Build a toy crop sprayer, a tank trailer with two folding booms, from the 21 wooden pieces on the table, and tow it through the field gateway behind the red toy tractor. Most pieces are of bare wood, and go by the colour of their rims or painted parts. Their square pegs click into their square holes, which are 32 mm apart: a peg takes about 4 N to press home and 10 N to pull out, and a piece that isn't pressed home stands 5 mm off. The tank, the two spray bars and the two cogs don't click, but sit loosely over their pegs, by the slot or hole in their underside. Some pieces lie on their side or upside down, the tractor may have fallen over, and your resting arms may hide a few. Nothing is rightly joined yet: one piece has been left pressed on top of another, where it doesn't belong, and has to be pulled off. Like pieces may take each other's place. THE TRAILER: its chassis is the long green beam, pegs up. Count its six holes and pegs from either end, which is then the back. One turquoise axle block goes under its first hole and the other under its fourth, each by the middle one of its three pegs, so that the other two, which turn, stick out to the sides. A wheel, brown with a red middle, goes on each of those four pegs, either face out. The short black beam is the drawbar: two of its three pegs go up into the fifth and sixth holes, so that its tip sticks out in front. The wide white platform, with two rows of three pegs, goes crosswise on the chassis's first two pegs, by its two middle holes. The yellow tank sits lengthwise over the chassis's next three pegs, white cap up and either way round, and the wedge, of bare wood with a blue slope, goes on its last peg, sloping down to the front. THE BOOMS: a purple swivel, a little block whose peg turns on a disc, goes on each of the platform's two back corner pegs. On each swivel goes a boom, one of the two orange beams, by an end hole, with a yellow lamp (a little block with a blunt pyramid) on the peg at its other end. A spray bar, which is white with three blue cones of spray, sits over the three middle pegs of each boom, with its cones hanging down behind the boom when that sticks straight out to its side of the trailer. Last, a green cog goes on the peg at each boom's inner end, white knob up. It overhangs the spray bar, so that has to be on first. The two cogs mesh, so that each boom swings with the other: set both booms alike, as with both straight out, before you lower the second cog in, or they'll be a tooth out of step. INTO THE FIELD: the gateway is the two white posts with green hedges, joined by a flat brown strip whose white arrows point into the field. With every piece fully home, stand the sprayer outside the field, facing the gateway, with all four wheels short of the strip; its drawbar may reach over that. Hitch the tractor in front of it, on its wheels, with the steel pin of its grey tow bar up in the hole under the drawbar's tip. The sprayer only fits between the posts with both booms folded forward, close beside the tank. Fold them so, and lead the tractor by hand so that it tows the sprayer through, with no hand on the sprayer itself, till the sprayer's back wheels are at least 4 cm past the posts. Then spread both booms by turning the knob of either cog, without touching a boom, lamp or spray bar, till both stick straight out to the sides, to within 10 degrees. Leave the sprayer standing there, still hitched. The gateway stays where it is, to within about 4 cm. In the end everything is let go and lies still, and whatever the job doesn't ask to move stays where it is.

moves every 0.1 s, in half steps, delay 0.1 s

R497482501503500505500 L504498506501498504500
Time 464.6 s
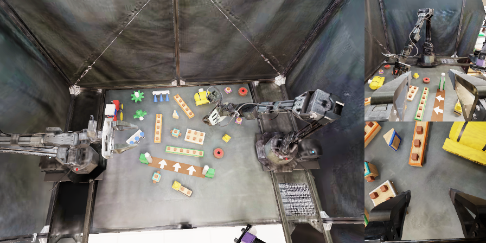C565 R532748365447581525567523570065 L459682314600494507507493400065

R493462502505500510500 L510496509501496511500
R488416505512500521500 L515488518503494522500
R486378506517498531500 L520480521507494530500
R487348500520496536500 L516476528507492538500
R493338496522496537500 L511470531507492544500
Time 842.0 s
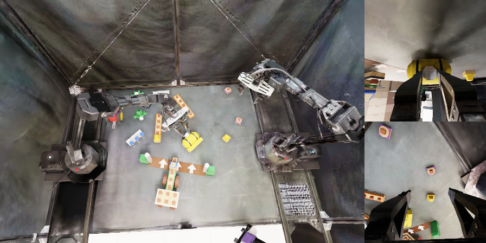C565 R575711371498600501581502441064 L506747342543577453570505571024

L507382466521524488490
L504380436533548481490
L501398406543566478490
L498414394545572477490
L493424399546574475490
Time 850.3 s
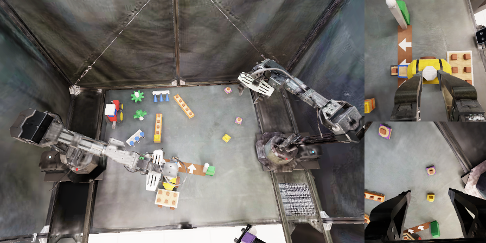C565 R575711371498600501581502441064 L487724284552585491486498401024

L502504501
hold
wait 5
R495518496501492498493 L500502500502500501517
R494536492501486498493 L500500500502500501517
R493578477501472498500 L500502500502500501514
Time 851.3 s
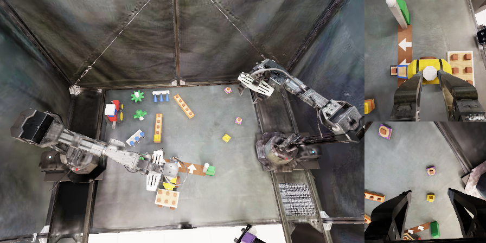C565 R575713371498600501582502442060 L487724284552585492487498401031

R492608466501462498500
R495626463501464498500 L494490500
R498632466499470497500 L489482501
R501606477498482499500 L481466500
R502580486498490499500 L475446498
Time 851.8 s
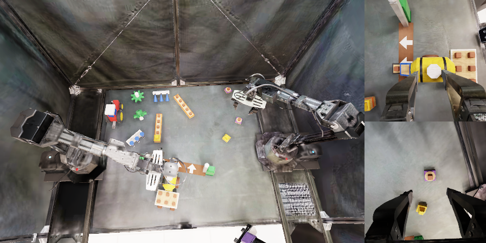C565 R574735365498600502592502462058 L486724285550586493487499401039

R502544492 L477442499
R502522494 L482446496497502495500
R502510492 L492462493
R502508492 L499472491497504495500
R502506492 L501480492
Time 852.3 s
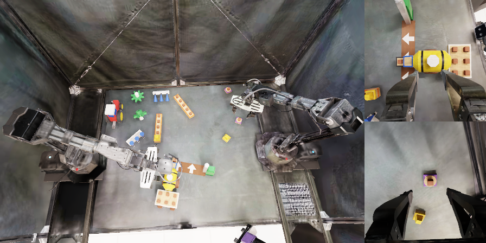C565 R574742364498600501593502464058 L482718286550586493488499401039

R503508490 L500482494
R502504494 L502482492
L502482492
L502484494
L502490494
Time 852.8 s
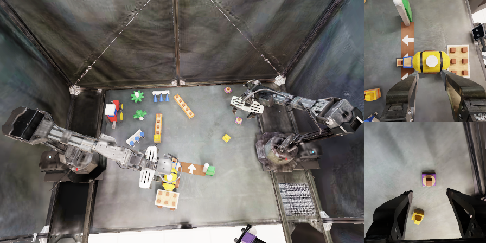C565 R575743363499600501593501464058 L482716286551586492487498401039

L501496496
hold
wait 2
R500514500
R499528502
R500552500
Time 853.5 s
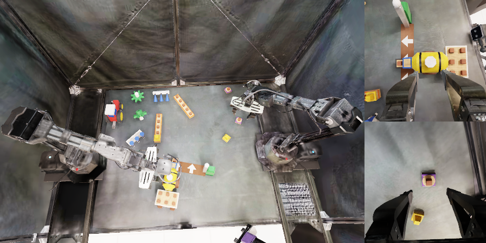C565 R575744363499600501594501465058 L482715285551585492486498401039

R500568500
R497560501
R499548502
R500526500
R500512500
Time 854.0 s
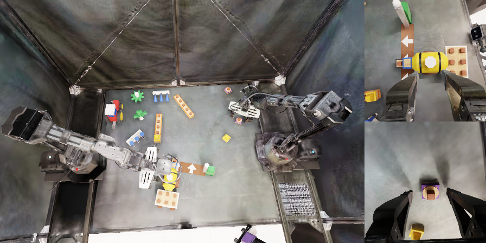C565 R575756363499600501594501465058 L482715285551585491486498401039

hold
hold
hold
hold
R501500498500500500460
R501500498500500500460
